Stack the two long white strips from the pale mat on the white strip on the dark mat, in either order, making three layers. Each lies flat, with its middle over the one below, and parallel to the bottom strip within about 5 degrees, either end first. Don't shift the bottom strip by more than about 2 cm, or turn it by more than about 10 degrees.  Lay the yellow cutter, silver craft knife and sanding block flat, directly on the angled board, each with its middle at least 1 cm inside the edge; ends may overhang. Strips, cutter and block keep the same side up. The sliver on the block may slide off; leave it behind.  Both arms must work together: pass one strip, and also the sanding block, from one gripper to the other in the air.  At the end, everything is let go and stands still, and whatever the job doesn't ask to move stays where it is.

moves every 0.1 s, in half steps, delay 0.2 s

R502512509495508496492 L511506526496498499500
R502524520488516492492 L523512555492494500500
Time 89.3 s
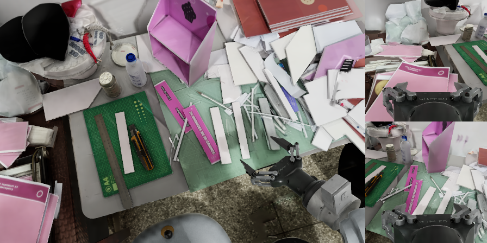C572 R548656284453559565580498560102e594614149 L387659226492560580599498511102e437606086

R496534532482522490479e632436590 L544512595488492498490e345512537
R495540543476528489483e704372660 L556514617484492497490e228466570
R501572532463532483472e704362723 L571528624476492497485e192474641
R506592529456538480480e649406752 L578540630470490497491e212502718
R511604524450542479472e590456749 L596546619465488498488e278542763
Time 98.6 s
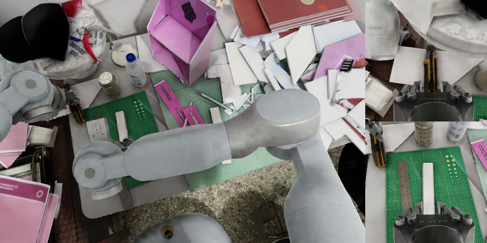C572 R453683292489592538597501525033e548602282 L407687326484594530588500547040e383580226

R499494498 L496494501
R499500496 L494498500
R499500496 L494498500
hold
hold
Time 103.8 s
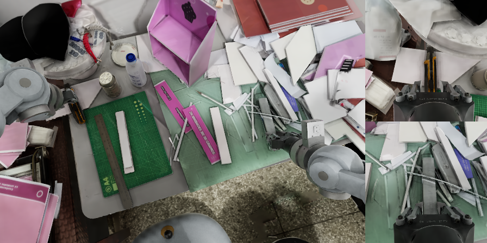C572 R573689303492586550599502514032e630563225 L407684325484594530588500548040e382579225

R494452498
R492432498
R489424495
R489418497
R487418494
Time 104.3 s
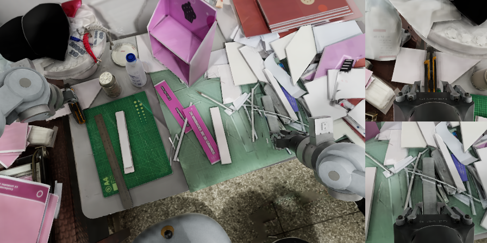C572 R573679302492587549599501514032e631559218 L407684325484594530588500548040e382579225

R489432497e501470469
R490446497e498474480
R495474496
R499490498
hold
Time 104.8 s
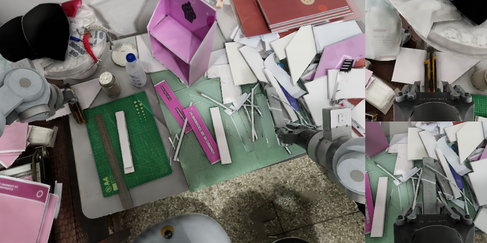C572 R571664301491586550599502514032e632554210 L407684325484594530588500548040e382579225

hold
hold
hold
hold
hold
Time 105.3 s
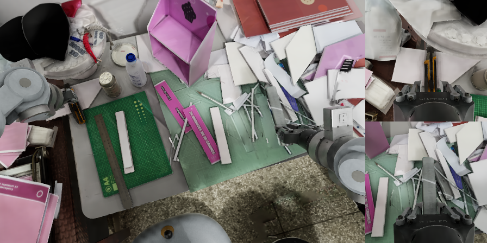C572 R570663301491586550599502514032e631554209 L407684325484594530588500548040e382579224

hold
R482500499500486500490 L519492493502514501500
R461502497500472500490 L536482484502526501500
R435504495500456500490 L566468470502542501500
R418504496500446500490 L582460462504554501500
R409504496500442500490 L592456457504560501500
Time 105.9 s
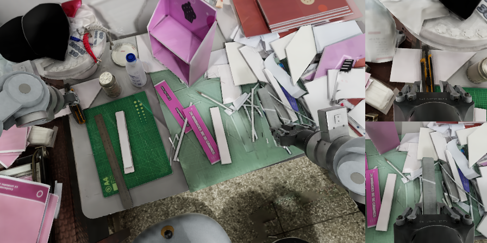C572 R565663300484586548596501529032e631554211 L411681323487593533593500537040e379577223

R409504496500440500490e495518553 L596458454504560501500
R409506496500440500490e492524560 L596456454504560499500
R411508496500440500490 L594456451504560499500e491442489
R409506497500440500490 L590458452504558499506e497436495
R408504499500442500490 L587460453504560499506
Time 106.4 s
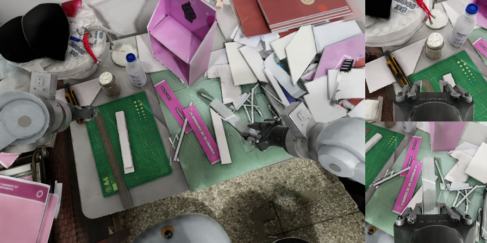C572 R543664298462586533567501575032e630559222 L434670314506591540599500486040e374569217

R406502501499442502490 L590476450502560499505
R406502501499440502490 L588486449502558499500e515454513
R407502503502440501490 L593492449502558499500e525456522
R405500503501440502490 L594494451503558497500
R404500500499442502490 L594498453501556496500
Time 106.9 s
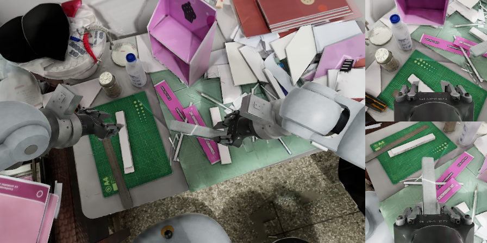C572 R520666296451587507517502599032e623574240 L457662303528589535578500437046e375556218

R408502501500442500490e423562589 L591500454501556496500
R424502502501454502490e430548571 L571498465503544497500e545458537
R438500504501466502490 L551498476502532499500e545456530
R472502504500482500490 L522500488502518501500
R486500504 L507502498
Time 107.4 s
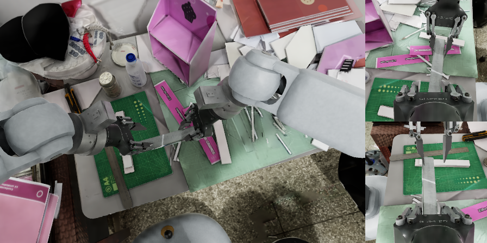C572 R499666295453586483469501595032e609587259 L480661292545587520541500409046e383549225

R503502503
hold
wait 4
L508512502
L513524504
L519536506
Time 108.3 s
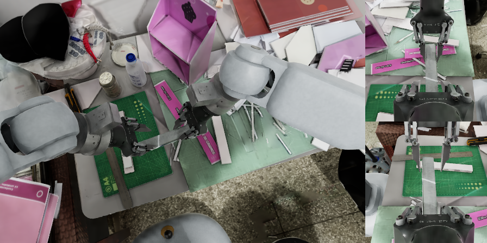C572 R497666296453586481464501593032e605588262 L482662291546587518537500407046e386547227

L519540508e531508528
L511532503e527500521
L501520502
L499508504499498502473
L502504501499500502473
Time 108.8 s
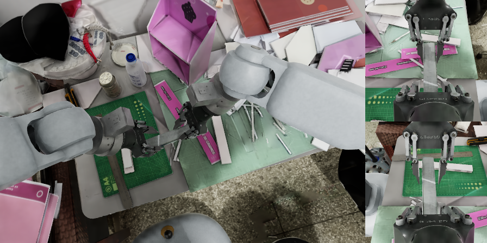C572 R497666296453586481464501593032e605588262 L486669292546587518536500407046e391549232

L500502500500500500481
L498502501500500500489
L498502501500500500489e506494502
L498500501500498500489
hold
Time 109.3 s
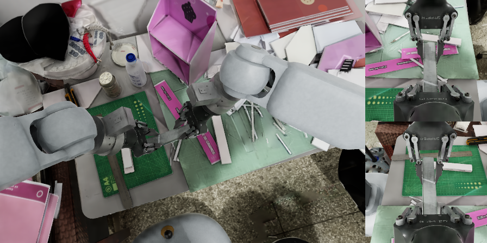C572 R497666296453586481464501593032e605588262 L486670292546587518536500407031e392549232

hold
hold
hold
R498500499500500500516
R498500499500500500516 L498502501
R508486502500502500513 L494508500
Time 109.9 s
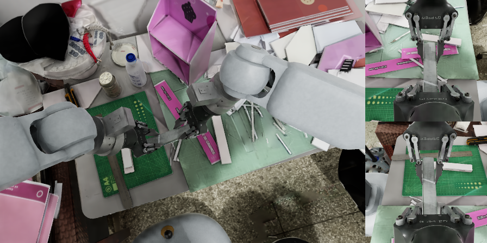C572 R497666296453586481464501593032e605588262 L486670292546587518537500407031e392549232

R519474508 L492514498500496500490
R534468519502518499500 L460520500500480500490
R541470523502532501500 L431520500498466499490
R548484521500544500500 L397520496496452499490
R552496522501554498500 L384514496498442499490
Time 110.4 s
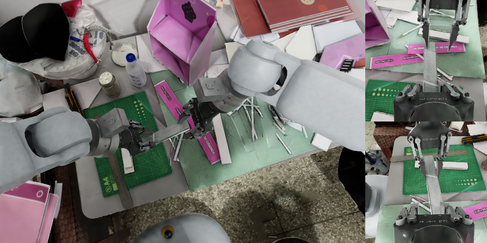C572 R500662297453586483469501595046e608586260 L482672294544587522543501410031e390550231

R552504516501558498500 L374512495498440499490
R550508509501558498500 L381510493499440498490
R547520497501556498500 L377510498499440498490
R550528492501560496500 L380510501501440498490
R546534478499558496500 L381508512502438499490
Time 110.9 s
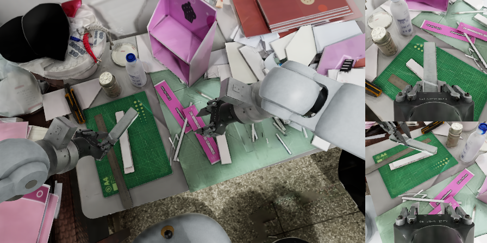C572 R511660302449586510521502598046e620577246 L446676295524588542586501449031e372555213

R537534476499556498500 L385510515501438498490
R534536477500556500500 L394516541501438498490
R537540476498556499500 L400520568502438499490e504552514
R535540479498556499500 L409526587502438501490e519564535
R536540486498556499500 L415530595502438499490
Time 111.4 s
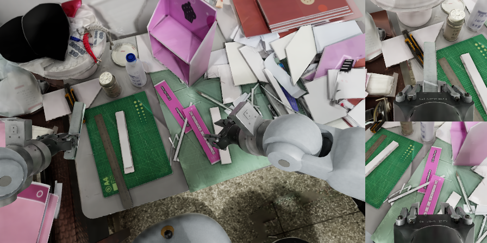C572 R522668299463586535570501572046e624571240 L415680301498588548600500503031e366561205

R533540487498554499500 L433522584504450499490
R534538491498554499500 L440516566502460501490
R525532493498544499500 L466510536502478501490
R519526493498532499500 L488500517502494501490e505516504
R509514497501516498500 Le497512495
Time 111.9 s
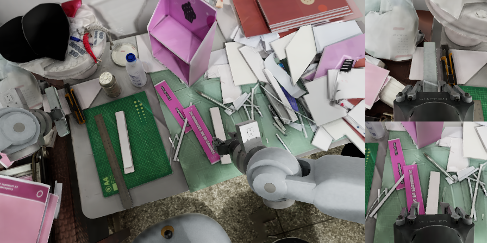C572 R530677297484586548596502528046e622575244 L397686318478588543589500545031e373572215

R504506499 L504500501
hold
R504502501
R504502501
hold
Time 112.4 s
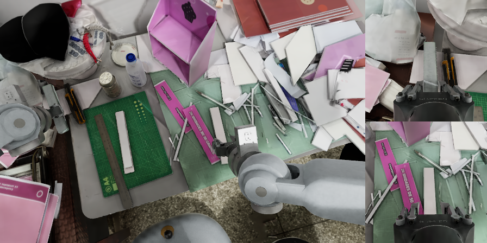C572 R531679296490586549598501518046e619578247 L396686319477587543589500546031e373574216

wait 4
R500516508 L498510508
R499530518 L493520515
R497542522 L490530518
R497546522 L488532519
R500536513 L488526511
R501524504 L493516504
R499510502499498502472 L498506501500500500514
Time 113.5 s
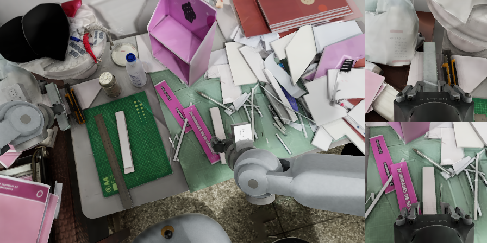C572 R531688300490586550598501518046e617581250 L395691323478587543589500546031e375576218

R498504499499498502472 L502504501500500500510
R502500501500500500480 L503492497500500500507
R502500501499500498489 L504482493
R502492501498500499489 L505468491
R500484500500500500489 L505460489
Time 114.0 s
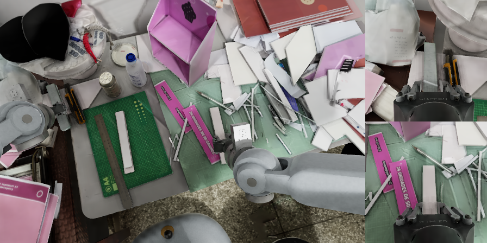C572 R531690300489586549598501519030e616581251 L394692323478587543589500546040e376577218

R500466500 L509462490e486494483
R496452499 L509470492e488500484
R495452503 L506488494
R495460503 L503498497
R498476501
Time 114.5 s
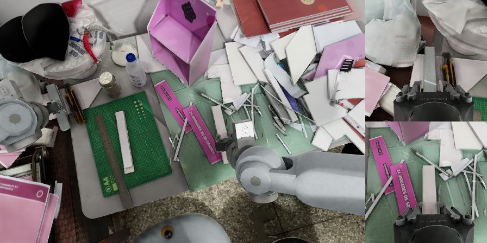C572 R532684300490587549598501518030e618579249 L395684321478587544589500546040e373575215

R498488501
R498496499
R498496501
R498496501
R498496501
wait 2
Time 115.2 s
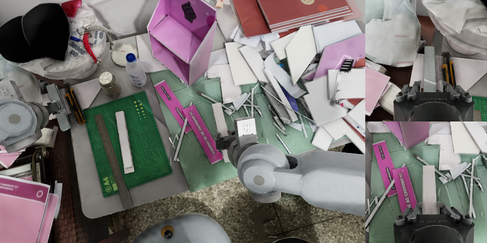C572 R531680300490586549598501519030e619578248 L395684321478587543589500546040e372574215

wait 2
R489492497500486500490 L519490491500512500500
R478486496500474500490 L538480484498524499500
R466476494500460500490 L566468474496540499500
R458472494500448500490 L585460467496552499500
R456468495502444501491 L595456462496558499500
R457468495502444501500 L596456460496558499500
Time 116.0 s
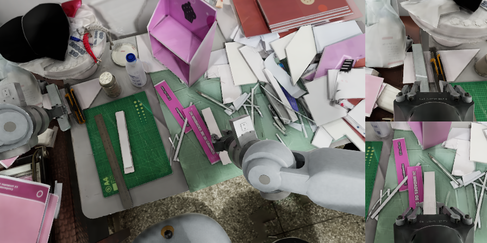C572 R527678299481587546593501537028e620576246 L402680318485588545595500531040e371571212

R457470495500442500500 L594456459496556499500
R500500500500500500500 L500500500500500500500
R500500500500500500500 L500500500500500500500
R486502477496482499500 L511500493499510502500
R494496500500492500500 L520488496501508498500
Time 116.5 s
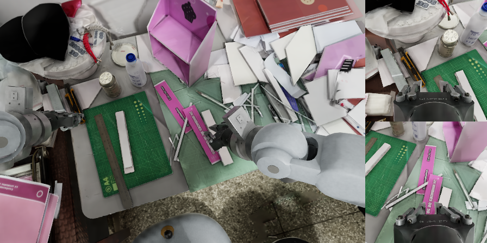C572 R518671298464586536572501569019e622573244 L420672311503589545600500494040e368564209

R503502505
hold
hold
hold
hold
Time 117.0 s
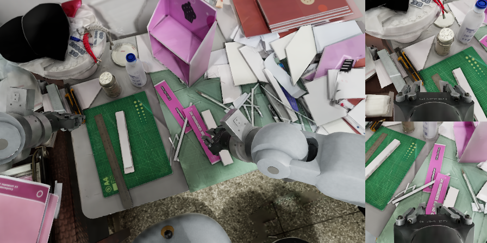C572 R517671296462587533568502573019e622573243 L422671311505589545599500490040e368564209

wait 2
R516510496500514500507
R531518495500526500507
R549532482498540499518
R563538479500550500514
R556536475498542499517
R542530479498532499510
R520514489498518499506
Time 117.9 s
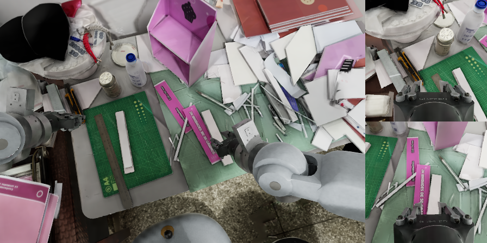C572 R527677296475586545588501548037e623573241 L422671311505589545599500489040e368564209

R503506489
R495500496
R496498499
R496498499
hold
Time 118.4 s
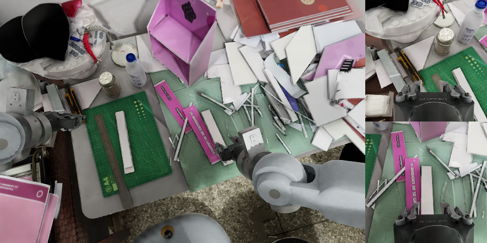C572 R532680294480586546593501538045e623574242 L422671311505589545599500489040e368564209

hold
R494514506
R490528514
R492540519
R495548517
R498538512
R503526505
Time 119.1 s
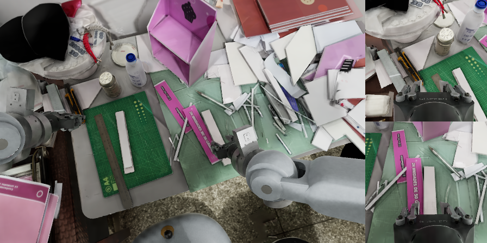C572 R529685296480586546592501538045e621577245 L422671311505589545599500489040e368564209

R503512503501502498474
R504506501500502500474
R502504501500500500481
R504504499500500500489
R506496500500502500489
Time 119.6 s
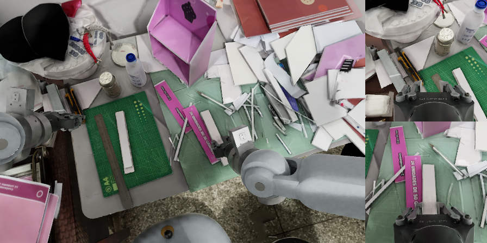C572 R528689297480586546593501538030e619579248 L422671311505589545599500489040e368564209

R506488500500502500489
R504468501
R499452502
R497452503
R497462503
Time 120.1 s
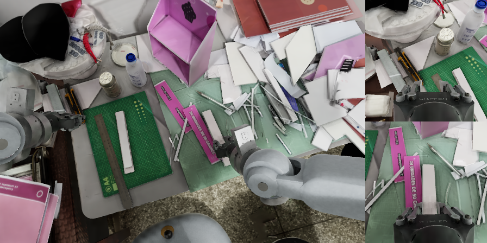C572 R529685297481587546593501537030e620578246 L422671311505589545599500489040e368564209

R499478504
R499490504
hold
hold
R490490499500486500490 L521494492499514502500
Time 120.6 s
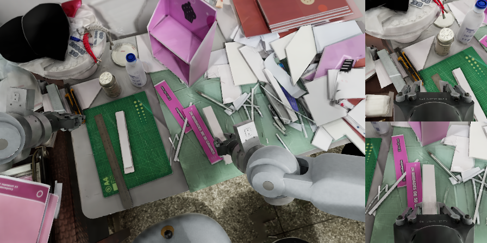C572 R529680297480586546593501537030e622575244 L422671311505589545599500490040e368563209

R478482497500472500490 L544488484498526501500
R466472500502458501490 L576480469496544501505
R458468500502448501490 L598474461496556501505e520446523
R459466504502444501490 L606472455495558503505e529436534
R459466504502442501490 L603472456496560505500
R457470506502444499490 L604480454494560505500
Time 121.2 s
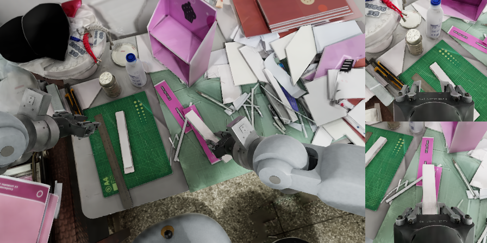C572 R520674295465586536573502568030e623573242 L439667305519590540590500457044e370557212

R455474505502444499490 L604486454494560505500
R445482502502442501490 L603490456496558505500e563446555
R446488505502442501490 L600492459497558503500e574442558
R444492504499442502490 L578494469499548504500
R443494503499442502490 L556496479499534504500
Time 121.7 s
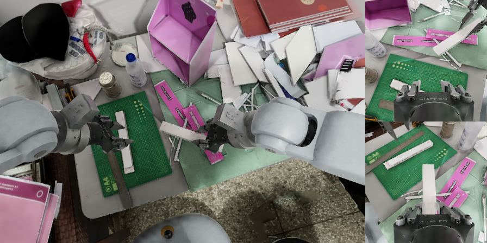C572 R508668294451586513527501596030e619573248 L467662293534592521555499416046e381546222

R444494504502444501490 L530498490499516502500e544464522
R445494502502444501490 L511498499e534460512
R455496503500454500490 L493500504
R465498506501466498490
R484500506501482498490
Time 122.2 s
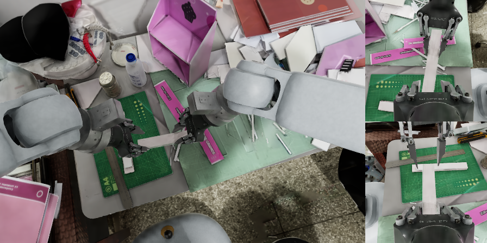C572 R494666293450585486475501597030e607575264 L476662289536592514537499407046e393537229

R494500505 Le513484504
R503504503 Le513484504
R501502502
hold
hold
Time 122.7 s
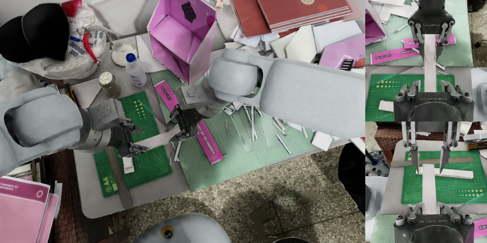C572 R491666294452586481464501593030e601575269 L477662289536592514537500407046e394535229

hold
hold
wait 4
L508512502
L515526505
L522538504
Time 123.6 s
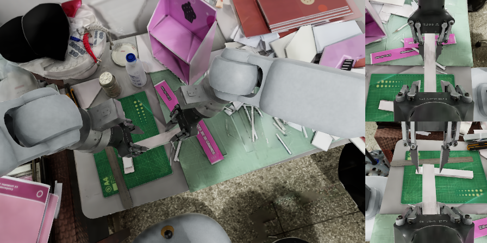C572 R491666294452586481464501593030e601575269 L477662289536592514537500407046e395536230

L520542508
L515532507
L505522504
L501510502500500500472e511498505
L500506500500500500472e510494503
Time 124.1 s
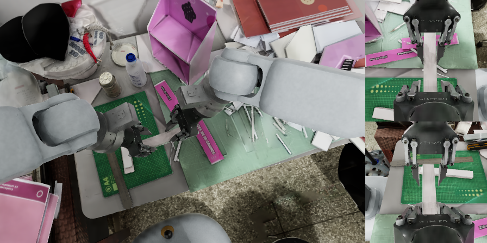C572 R491666294452586481464501593030e601575269 L481670290536592514537500407046e398541234

L498500499499500502481
L498500499500500500488
L500500500500500500488
L500500500500500500488
R502500499500500500516
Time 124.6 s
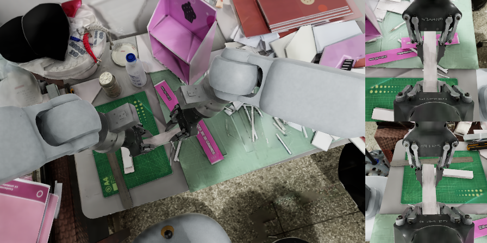C572 R491666295452586481464501593030e601575269 L481671291536592513537499407031e400540235

R502500499500500500516
R513486504499502502513 L498506499
R524474509499504502500 L498512499500498500490
R555470527501520504500 L490518499500484500490
R576472538500532506500 L482518497500472500490
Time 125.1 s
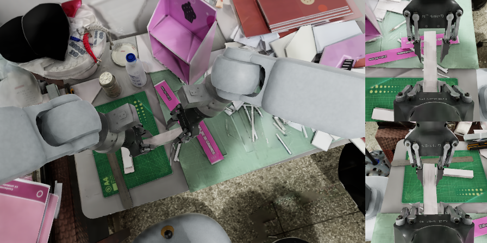C572 R493665295452586480464501593044e603575267 L481672291535593514537500407031e399541235

R600500557497548510492 L472516487498460499490
R600524570498556512492 L471510485498450499490
R601548581499560510490 L466510481498446499490
R592556589501560511494 L470508481498448499490e479508485
R591564586501558511491 L470508482498448499490e486506492
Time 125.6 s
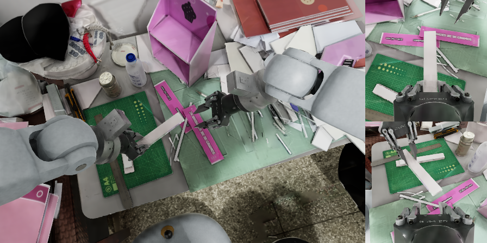C572 R512664308441581500500500600038e617573252 L473675291528592526567500426031e392546232

R595570579501558511494 L469506486500446500490
R581562558502548507493 L471510487500446500490
R566554539501536504500 L473514486501446498490
R534528519501518502500e505512491 L474518488501446498490
R517512505e502510492 L474524488498446499490e491556503
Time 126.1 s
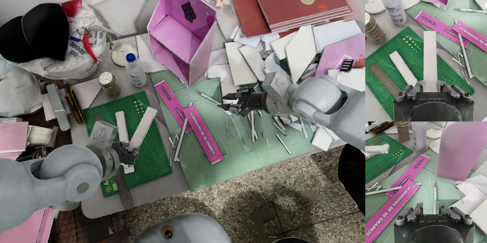C572 R532678326440574531546501589027e621574245 L464677289512592536595500468031e388550230

L478524491498446499490e494564505
L480524492501446498490
L482518497501458498490
L489514495501470498490
L494506500500484500490e497530497
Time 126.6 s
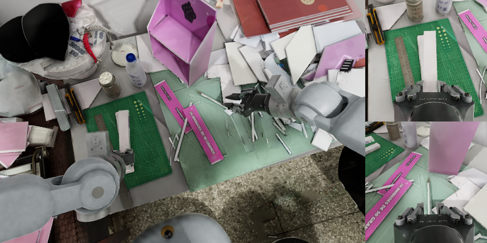C572 R535681328442574534551501586026e622575244 L456683286494593537599500516031e387562231

Le497522497
hold
hold
hold
hold
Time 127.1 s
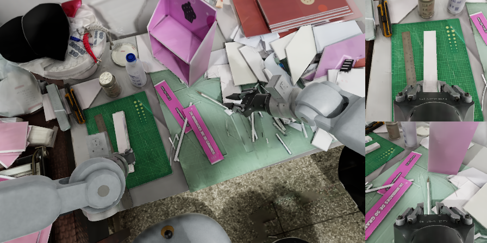C572 R535681328442574534551501586026e622576244 L455684286490593537597500526031e387567231

R493516504 L497510510
R484530510 L495520517
R478542512 L494528521
R480548511 L494532521e502534501
R489538507 L494526513e499532498
R495526503 L496518505
R501512502500500500475 L499506504500498500514
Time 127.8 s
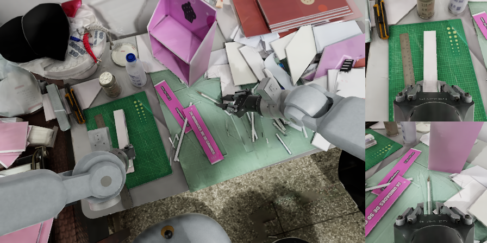C572 R531688330442574534551500586026e619580248 L454690290490593537597500525031e388570231

R500506500500500500475 L501502502500500500509
R500502500500500500484 L505490497500500500507
R498502499500500500493 L504480493
R501494498500500500493 L507466490
R506486495499500502493 L506460487
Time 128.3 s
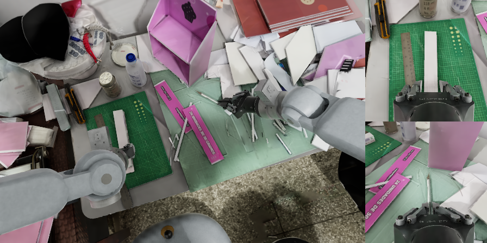C572 R531690330442574534551500586008e618581249 L453690290490593536597500526039e387572231

R512468493 L506466487e483498487
R517454493 L505472491e483506487
R512452493 L505488491
R510460495 L506496495
R503478497
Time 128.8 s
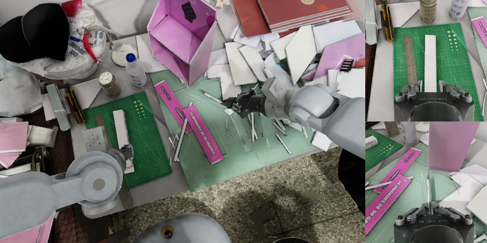C572 R534685328442574534551501586008e620578246 L454682288490593537596500526039e385570229

R500490500
R498496501
hold
hold
hold
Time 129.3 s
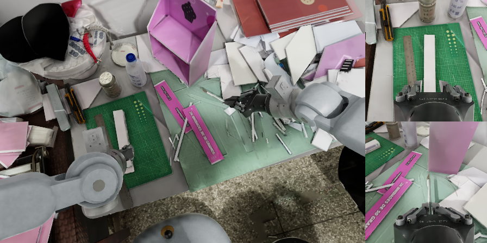C572 R535681328442574534551501586008e622576244 L454682288490593536597500526039e384570227

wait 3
R475500494500502500493 L481492486504502499506
R448500486500504500493 L461484471506504500506
R404496473500506500493 L435476447510506503517
R381496464500508500493 L422468433513508504514
R363494456499506502493 L414468418512508502522e411492373
R363496456497506503493 L417466416512508502515e412500348
R362496458499508504493e452566542 L417468414510508501522
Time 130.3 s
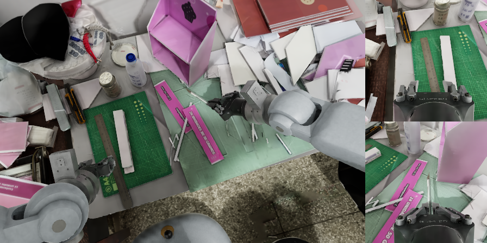C572 R518680325446574539558499582008e618580249 L438676278490589545598500522058e371565211

R364496459499508502493e444576541 L419466415513510500515
R363498454498508501493 L416466420513508500522
R364494459499508502493 L420468419510508501515
R364494459499508502493 L437472439510506501515e513518299
R364496459499508502493 L452482450507504498509e528522337
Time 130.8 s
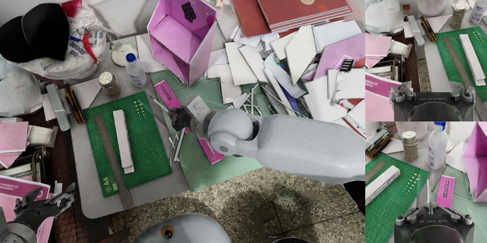C572 R486680317450574544566500575008e603595260 L415667259492582557599500514089e356564167

R365496461499508502493 L476490476502502499505
R371500463499508502493 L490496493
R374502474499510502493 L503498503
R377504486499510502493
R389508521499512502493
